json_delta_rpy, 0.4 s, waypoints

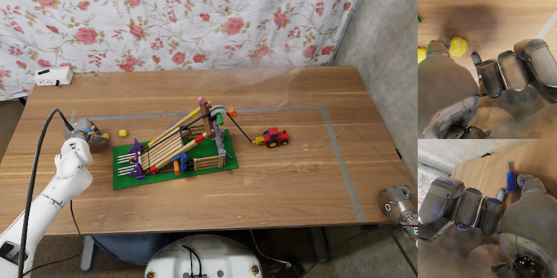R 367 -667 12, 53 -75 -40, -82 -58 -1, 26, tips -44 -147 239, -42 -182 240, -19 -148 138, 2 -149 134, 22 -157 126. L 660 364 20, 16 -14 -98, 67 74 0, 40, tips -75 144 227, -75 195 227, -35 155 127, -17 158 124, 2 165 116. Camera 33 -8 896, 56 -3 -83, -6 -100 0

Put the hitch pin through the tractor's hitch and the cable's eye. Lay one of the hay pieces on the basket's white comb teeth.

{"right": {"position": {"x": 5.3, "y": -6.4, "z": -4.4}, "rotation": {"roll": 0.0, "pitch": 0.6, "yaw": 0.5}, "grip": 0.00, "thumb": {"thumb_x": 5.0, "thumb_y": -8.5, "thumb_z": -3.7}, "index": {"index_x": 3.1, "index_y": 8.3, "index_z": -2.9}, "middle": {"middle_x": 0.0, "middle_y": 0.1, "middle_z": 0.1}, "ring": {"ring_x": -0.1, "ring_y": -0.1, "ring_z": -0.2}, "little": {"little_x": -0.1, "little_y": -0.1, "little_z": -0.1}}, "left": {"position": {"x": 1.7, "y": -3.4, "z": -9.7}, "rotation": {"roll": -0.4, "pitch": 0.1, "yaw": 0.4}, "grip": 0.00, "thumb": {"thumb_x": 4.1, "thumb_y": 8.5, "thumb_z": -2.0}, "index": {"index_x": 3.8, "index_y": -8.4, "index_z": -1.4}}}
